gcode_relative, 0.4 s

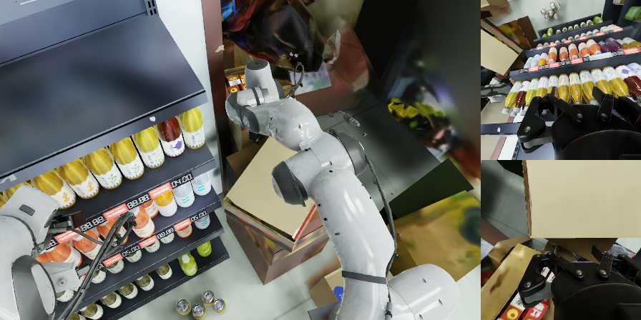R 720 -267 -561, -16 -7 -99, -64 77 5, 89. L 349 333 -76, 49 -1 -87, 1 100 0, 89. Camera -12 47 660, 47 -14 -87, -29 -96 0

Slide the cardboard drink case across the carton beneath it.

T1 G91 G1 X-9.1 Y-7.9 Z-10.0 A-0.1 B0.2 C0.1 S88.5
